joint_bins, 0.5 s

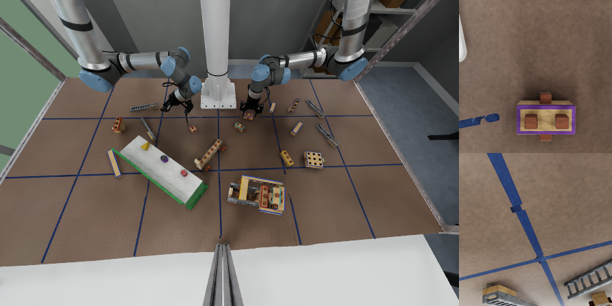R joints 11 -63 115 -149 94 3, 201 -346 104, -10 -77 -63, 97 -23 12, 43. L joints -15 -105 -118 -93 -100 -248, 241 206 68, 0 -1 -100, 20 98 -1, 78. Camera 857 1 809, -41 7 -91, 6 100 5

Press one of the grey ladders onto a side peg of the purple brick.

115 115 139 129 120 126 125 128 128 128 128 128 128 228
